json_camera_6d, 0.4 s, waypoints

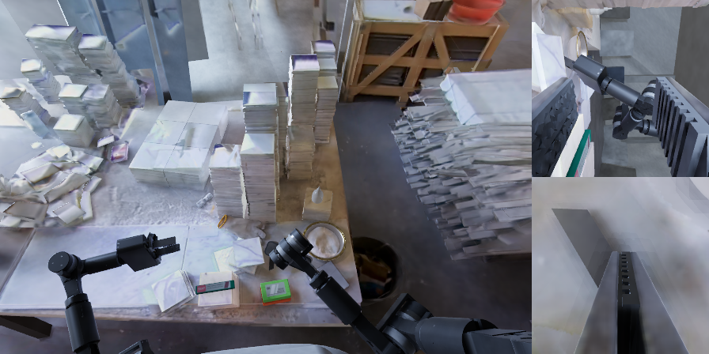R 99 272 1078, 23 19 95, 90 34 -28, 0. L -283 207 932, 96 -23 14, -3 -63 -78, 39. Camera 1029, -3 -63 -78
{"right": {"position": [0.099, 0.272, 1.078], "rotation": [0.374, -0.923, 0.090, 0.898, 0.336, -0.283], "gripper": 0.000}, "left": {"position": [-0.283, 0.207, 0.932], "rotation": [-0.267, -0.746, 0.611, -0.030, -0.627, -0.779], "gripper": 0.039}}

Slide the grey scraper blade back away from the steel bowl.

{"right": {"position": [0.101, 0.261, 1.055], "rotation": [0.384, -0.920, 0.082, 0.891, 0.346, -0.295], "gripper": 0.000}, "left": {"position": [-0.282, 0.207, 0.932], "rotation": [-0.267, -0.744, 0.613, -0.034, -0.628, -0.777], "gripper": 0.040}}
